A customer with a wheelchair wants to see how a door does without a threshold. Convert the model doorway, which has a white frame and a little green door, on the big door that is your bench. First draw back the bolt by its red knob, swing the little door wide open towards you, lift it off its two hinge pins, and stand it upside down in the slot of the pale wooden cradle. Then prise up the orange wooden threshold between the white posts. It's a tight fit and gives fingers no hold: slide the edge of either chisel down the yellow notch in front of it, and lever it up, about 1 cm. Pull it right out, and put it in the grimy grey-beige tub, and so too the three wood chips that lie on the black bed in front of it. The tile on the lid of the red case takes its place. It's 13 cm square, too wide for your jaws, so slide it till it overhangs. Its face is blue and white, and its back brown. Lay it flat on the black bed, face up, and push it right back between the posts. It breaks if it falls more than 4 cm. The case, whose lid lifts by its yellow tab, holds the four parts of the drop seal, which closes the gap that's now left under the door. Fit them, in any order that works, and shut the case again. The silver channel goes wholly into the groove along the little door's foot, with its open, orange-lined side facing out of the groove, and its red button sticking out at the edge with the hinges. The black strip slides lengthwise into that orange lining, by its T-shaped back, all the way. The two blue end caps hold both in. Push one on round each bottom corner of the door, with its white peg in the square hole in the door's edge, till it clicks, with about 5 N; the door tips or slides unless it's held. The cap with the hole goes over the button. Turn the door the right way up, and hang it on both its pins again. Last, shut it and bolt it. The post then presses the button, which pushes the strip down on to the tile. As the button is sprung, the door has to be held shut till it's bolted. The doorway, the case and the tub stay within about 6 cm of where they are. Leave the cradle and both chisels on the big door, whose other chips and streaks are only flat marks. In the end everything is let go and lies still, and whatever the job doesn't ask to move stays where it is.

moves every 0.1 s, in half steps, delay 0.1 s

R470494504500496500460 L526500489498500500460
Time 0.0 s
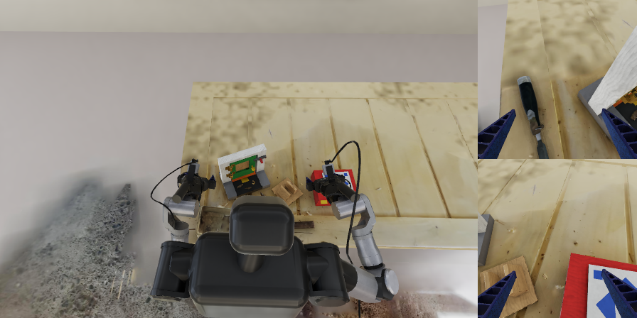C559 R586780397481557580597498524104e611754282 L453779399515555582598500481103e439778292

R440490508500492500460 L553502477498498500460
R399480516502486502460 L594502471498498498460e525504493
R377476518500484502460 L616506469496496499463e529502501
R363472519502482502465 L630504475496496501475
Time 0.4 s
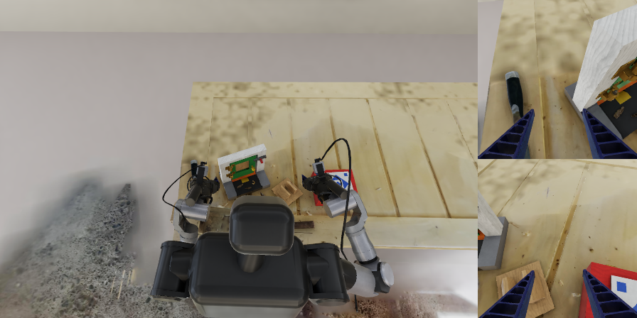C559 R572778399476558578595499530051e609756287 L465780395512557581599500486051e444778292

R363472521502480500480 L633502480496496499490
R418484510500488500494e477508551 L581504488e509496535
R421482511502488502500 L563502498498500500500e500494541
R449492508500494500500e480504534 L531502502e497494535
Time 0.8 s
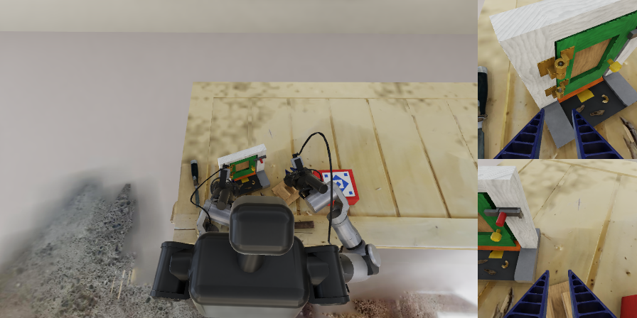C559 R549774402468557576592498540025e603758303 L485781392508559580600499490034e452778297

R421484511500490500500 L557500501498500500500
R411484513500488500500 L548502505
R399478514502484502500 L552502504498500500500e511488545
R432488509500492500500 L519502504e482490544
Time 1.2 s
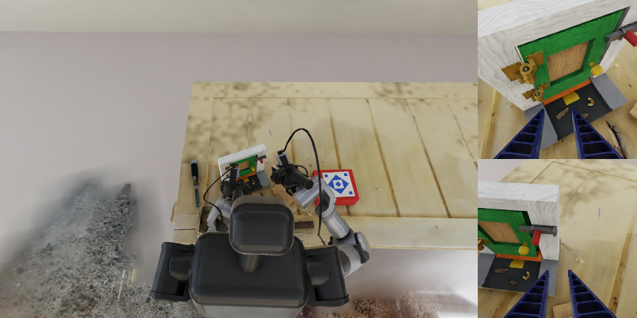C559 R532771405462557573588498548025e596759312 L495781393508560580600499492034e454777302

R450490506500494500500 L509500502
R476496503
R493498503 Le492498510
Le492498510
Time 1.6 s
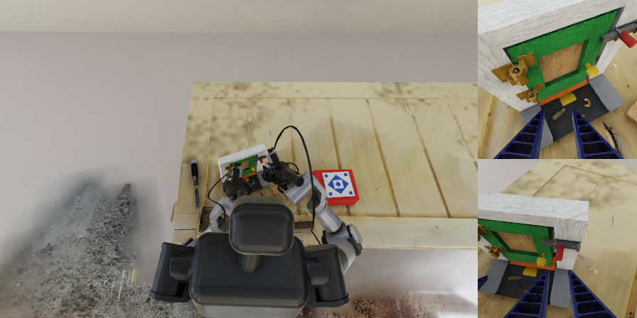C559 R526770405460557572587498550025e592759317 L496781393507560580600499491034e452776307

hold
hold
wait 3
R491512518
R481526536500500502500
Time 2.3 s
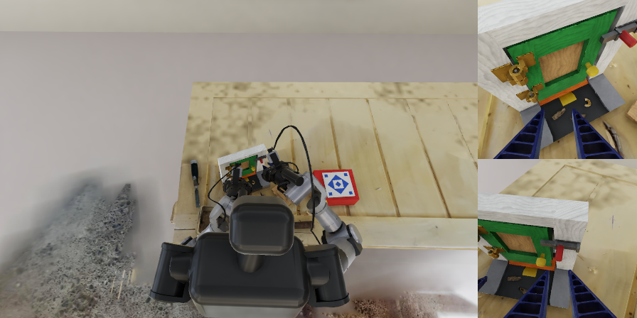C559 R526770406460557572587498550025e592759317 L496781393507560580600500491034e451775307

R479532539
R482530534
R496518523
R511508512
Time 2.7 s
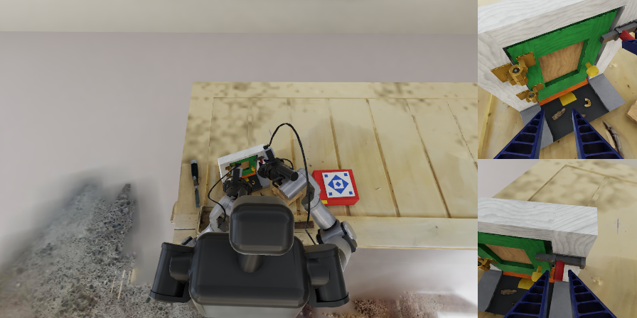C559 R522775414459556572587499550025e588760319 L496781393507560580600500491034e451775307

R520502510
R527500511
R528500509
R531502510
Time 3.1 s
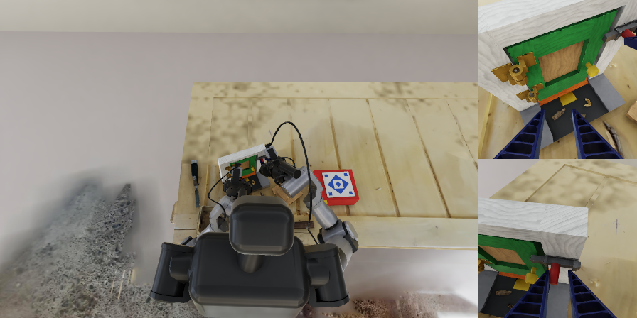C559 R525775415458556571586500551024e590759319 L496781393507560580600500491034e451775307

R522496496
R506488476
R509476464
R521470459
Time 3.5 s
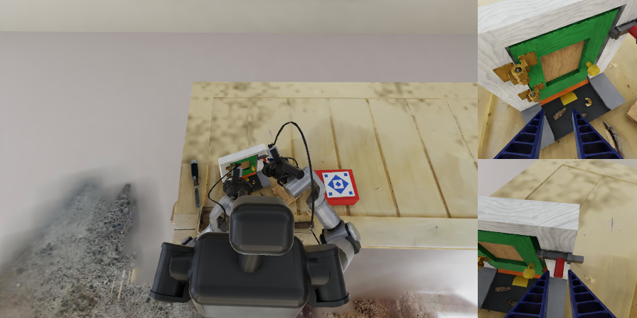C559 R528773412459556572587499550024e592758318 L496781393507560580600500491034e451775307

R522476465
R517482472
R511492486
R505498495
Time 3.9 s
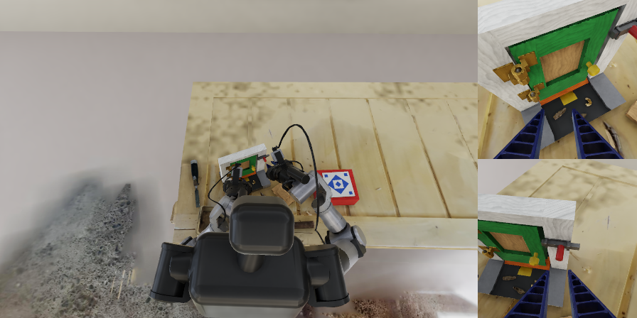C559 R531768407459556572587499550024e595758315 L496781393507560580600500491034e451775308

hold
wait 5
L524504518
L548512536
L570516554500498500500e534474559
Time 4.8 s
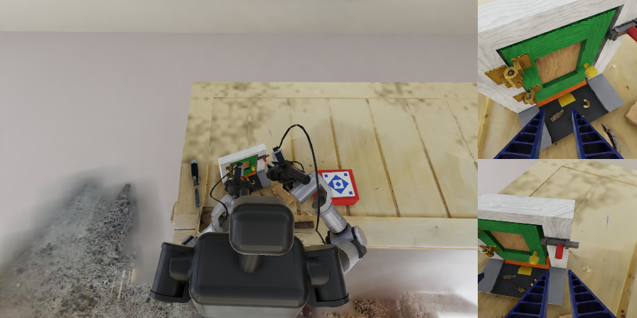C559 R531769406459556572587499550024e596758315 L501782397507560579600499491034e454774311

L579520560e533462575
L559522560503498504500
L535528554
L514530542e493478538
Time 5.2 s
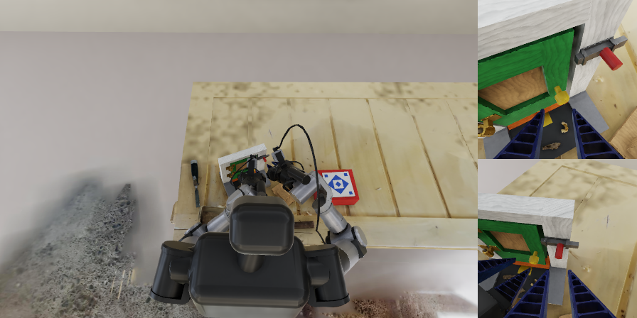C559 R531769406459556572587499550024e596758315 L512786407506560580600500493034e459769320

L505524536e481478540
L498510523500502502480
L501502506500502500480
L502498502500500500489
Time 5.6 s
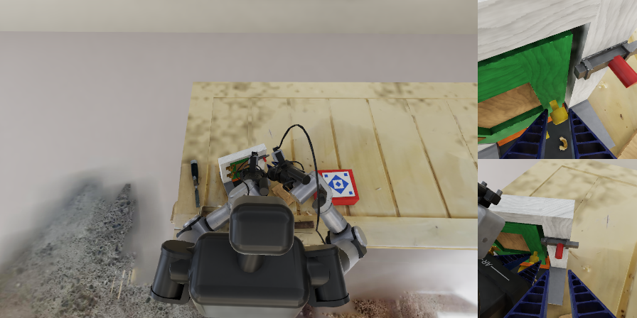C559 R531769406459556572587499550024e596758315 L513791412506560579600500493020e457766326

L502498502502500500495
L500498502502500500495
L500498500500500500495
L506498476496514501505
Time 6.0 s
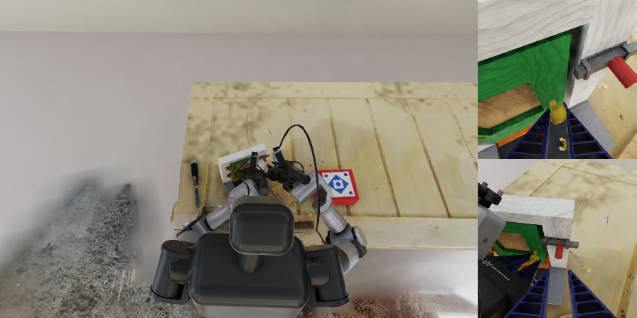C559 R531769406459556572587499550024e596758315 L513791413505560580600500493020e457766326

L511500451492528502500
L506500436492534500500
L501500431492538502500e418494508
L490500431491538504500e411486511
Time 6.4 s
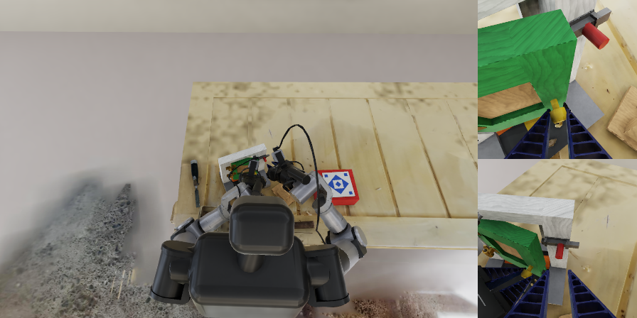C559 R531769406459556572587499550024e596758315 L515791403520565574596500473020e449767324

L483498434491538506500
L472500438491538506500
L466500441493538505500
L457500447493536505500
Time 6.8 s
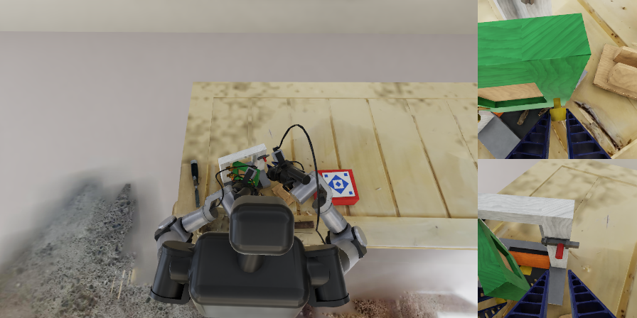C559 R531769406459556572587499550024e596758315 L510791387539571558583501444018e429763324

L450498453493536505500
L444498462493536507500
L441498469493536507500
L447498480495528507500
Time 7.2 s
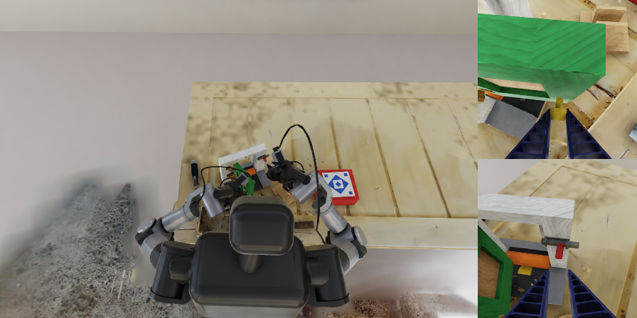C559 R531769406459556572587499550024e596758315 L500792378549577541563501423019e414757322

L455500488497520505500
L477498498500510502518
L491500504500500500518
L500498502502500500512
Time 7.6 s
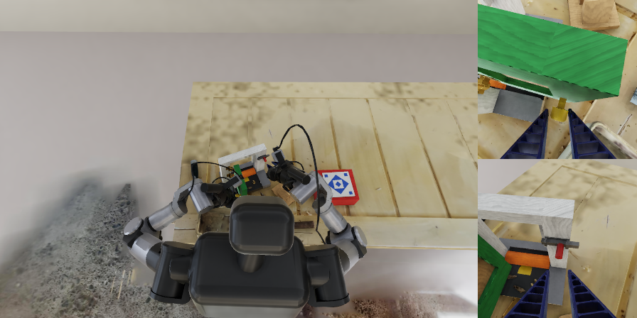C559 R531769406459556572587499550024e596758315 L494792376551578536556501417035e407753320

hold
hold
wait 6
L487480494498498500500
L471458487498496500500
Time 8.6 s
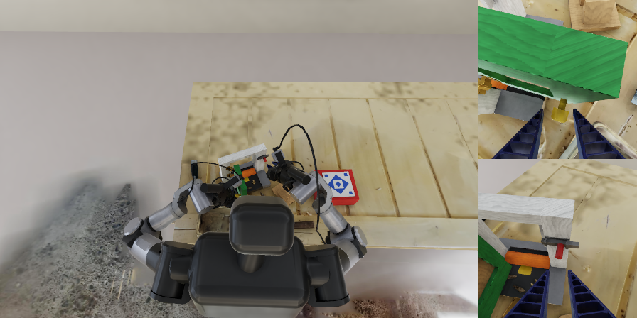C559 R531769406459556572587499550024e596758315 L494791376551578536556501417037e407752320

L455432509498476500513
L448420528494460501513
L459408539493444503507
L467406539489432506500
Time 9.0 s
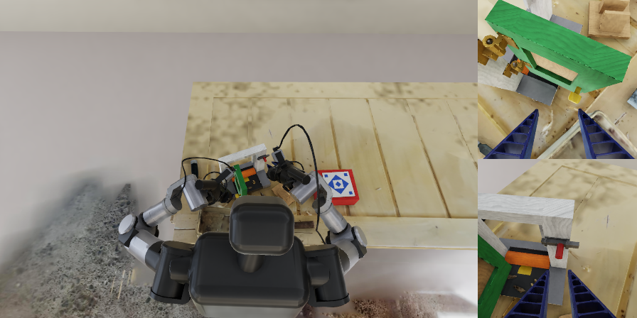C559 R531769406459556572587499550024e596758315 L483776379538582544578498437049e407744328

L496414529489432506500
L512430522487430507500e559374605
L536450509487432507500e562332596
L544462506488428511500
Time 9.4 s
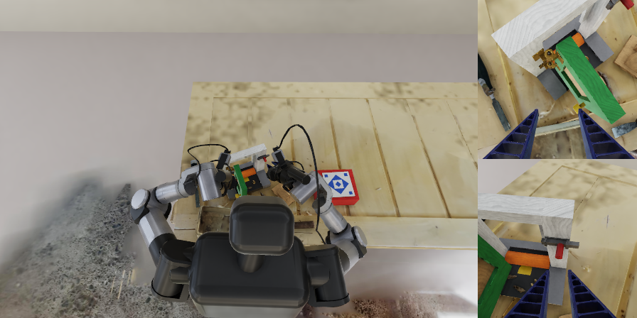C559 R531769406459556572587499550024e596758315 L486762383512588547599495484049e422727346

L561480488491436508500
L569494476495446507500e618404532
L552506476497462505500e589438515
L538504486501476504500
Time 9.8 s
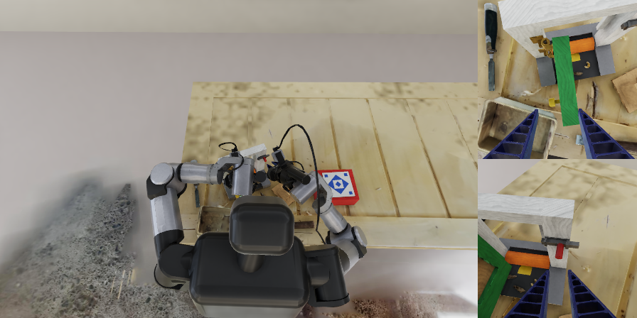C559 R531769406459556572587499550024e596758315 L499761378491590542597499524049e439706355

L515504493500488502500
L504500497
L496498501
hold
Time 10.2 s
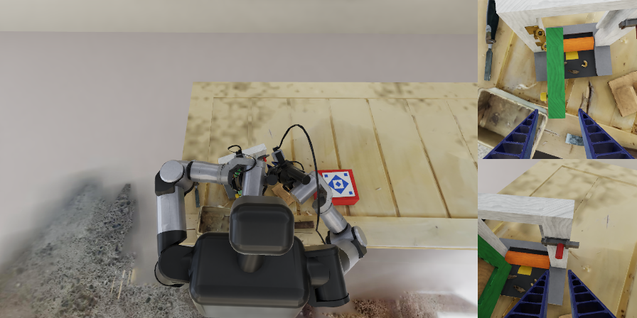C559 R531769406459556572587499550024e596758315 L501761377488590542596500529049e445705355

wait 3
L496522509
L491542518502498502500
L490556522
L492556522e489496498
L493548518e489482498
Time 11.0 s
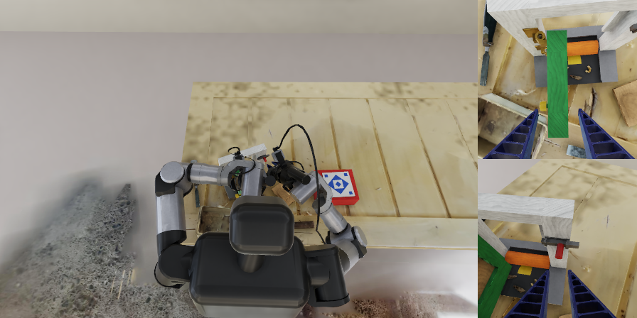C559 R531769406459556572587499550024e596758315 L499769381487589543596500530049e444707355

L492532520
L496516511500500500460
L498506502500500500460
L500502500500500500464
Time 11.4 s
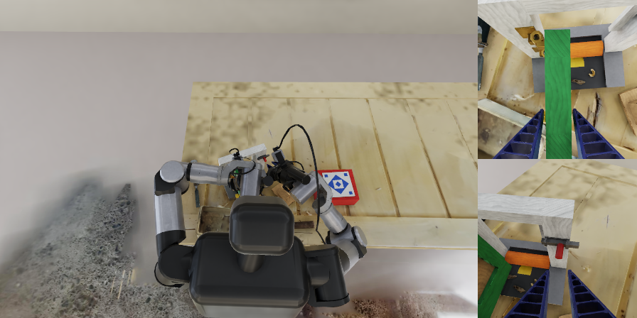C559 R531769406459556572587499550024e596758315 L498775384487589543595500530030e443706355

L500502500500500500477
L500502500500500500476
L500502498500500500476
L500488498
L500472498
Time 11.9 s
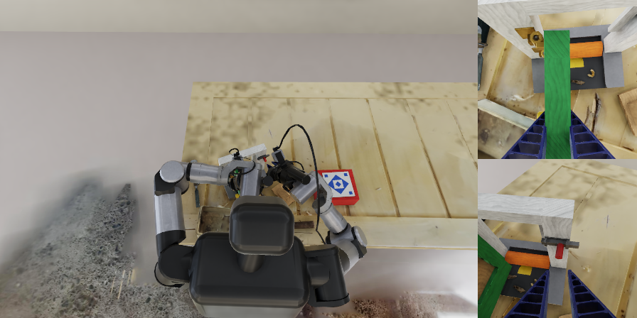C559 R531769406459556572587499550024e596758315 L498774384487590543595500530024e443704355

L500460500e501446494
L502460502e500438492
L509472484
L517486464
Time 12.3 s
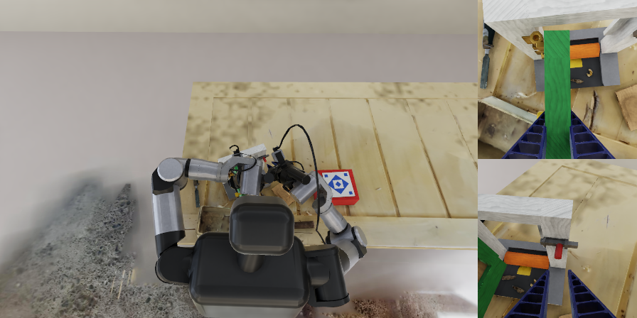C559 R531769406459556572587499550024e596758315 L499768382486589543595500531024e444697354

L519494453
L519492460e521466494
L512494477e513468493
L506496497
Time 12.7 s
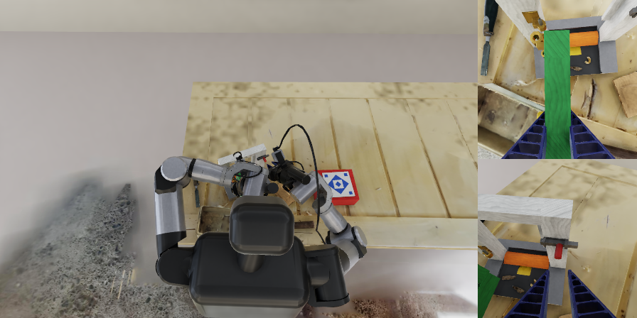C559 R531769406459556572587499550024e596758315 L502767374487590542595500530024e447694354

hold
hold
hold
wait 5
R510490490491496516526 L500498502497510482490
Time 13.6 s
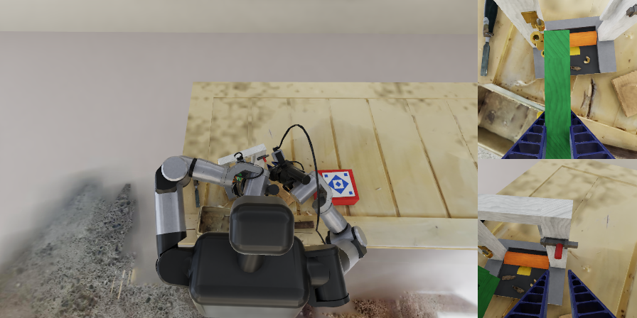C559 R531769406459556572587499550024e597757314 L502767374487589543595500530024e443693353

R522482477483492530526 L501496504492518467490
R541470472476492543515 L494492503488524451490
R543466461468490555500 L500490500490530439490
R548462462466492558500 L494486501493528434490
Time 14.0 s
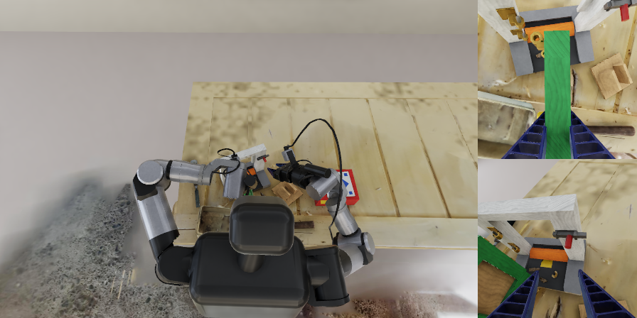C559 R535763398436552557576535555049e602756310 L503765376525590536594468513024e422697347

R543462459464492556500 L495484497495526434490
R534462457464490556500 L494478499499522431490
R528464458464490558500 L492476502501518431490
R518464456464490558500 L492478502500512437490e439560426
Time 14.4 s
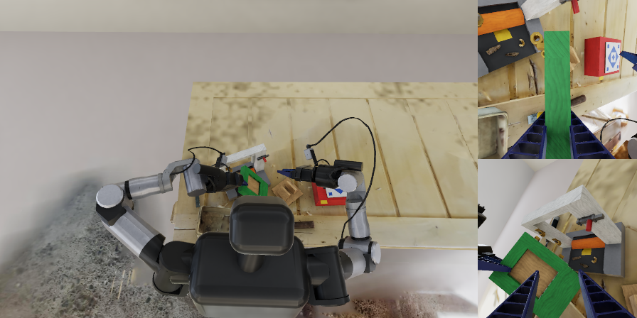C559 R541755388413532538548575545049e604756305 L503760375571566526569427496024e396706331

R510482476480496532500 L491484508500502457490e466556452
R505480475478494533500 L494484509500502459490
R502482479485494525500 L495482507503504465490
R502486481483496526500 L494474511505498450490
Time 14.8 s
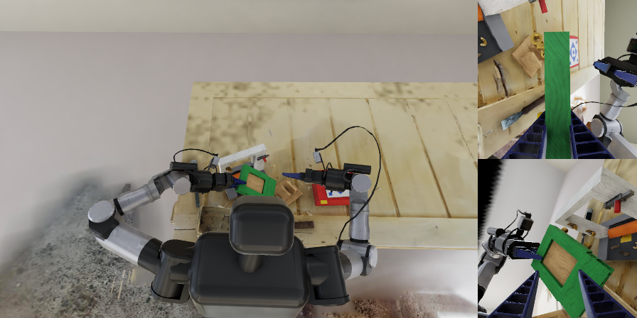C559 R542750382406517531527590535049e602758304 L503757375587545523547412493024e390718321

R494474469478494535500 L498462509507496433490
R493482473480494532500 L497468507508488437490
R494488481486496523500 L496470509512480447490
R497492493492498512500 L501474504513482465490
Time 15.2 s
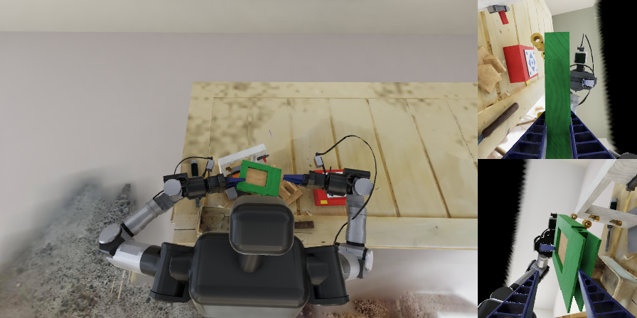C559 R541746377403499525505597523049e600761302 L503749377595499530505401484024e393744308

L502484500512484479490
L502488498508490490490
L501494496
L500496500
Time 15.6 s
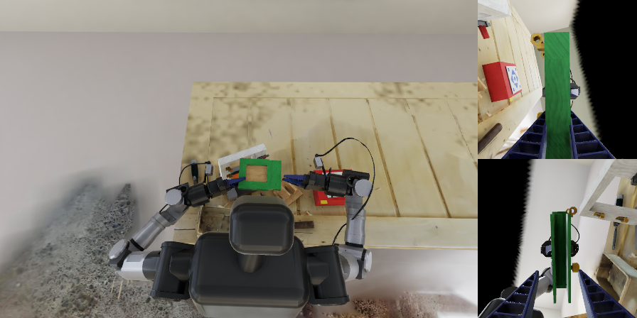C559 R541746377403498525503598521049e599762301 L503747377592489537497402479024e398754300

hold
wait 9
R482502501
R462504503500502500500
R454504507
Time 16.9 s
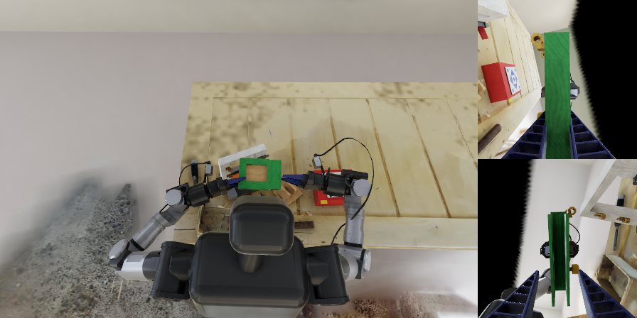C559 R537745377403497526503598521049e597763302 L503747377592489537497402479024e398754300

R457502508
R463500509
R469498506
R482500503500502500460
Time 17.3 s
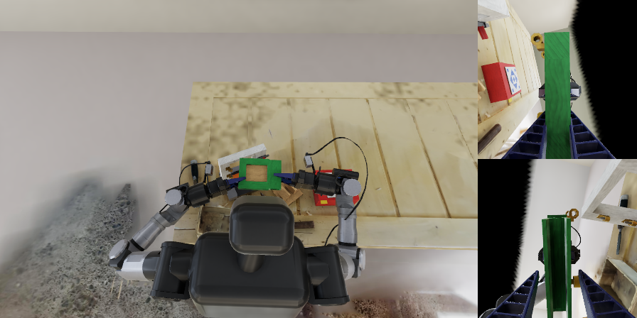C559 R530746379404497526503598521049e595765302 L503747377592489537497402479024e398754300

R494500501500502500460
R500502500500500500464
R502502500500500500477
R502502500500500500477
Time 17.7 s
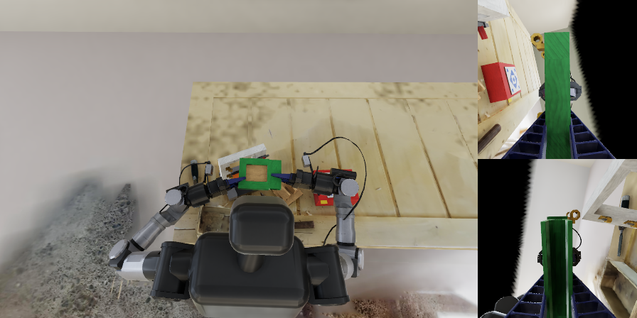C559 R529746379404497527503598521024e594765303 L503747377592489537497402479024e398754300

R500502498500500500477
R500502498
R502502500
R502500500
R500500498
R500502498 L500500500500500500516
R502502500 L500500500500500500516
R502500500 L500500500500500500514
hold
